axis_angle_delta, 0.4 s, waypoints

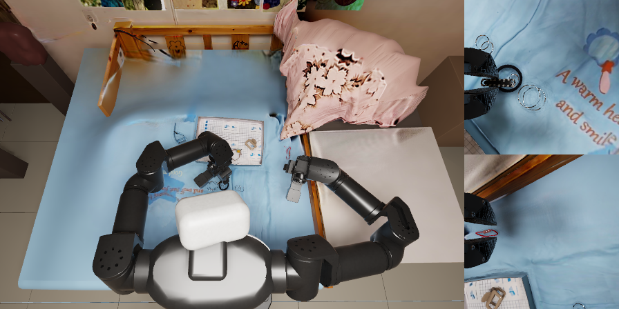R 422 -317 200, 34 -3 -94, 26 96 6, 16. L 406 -7 91, 0 0 -100, 77 64 0, 12. Camera -1 -46 1320, 40 -1 -91, 0 -100 1

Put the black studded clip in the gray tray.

right position: 0.0 0.0 0.0; gripper: 1.7
left position: 8.1 1.7 1.5; rotation: -0.10 -0.25 0.96 24.9; gripper: 0.7
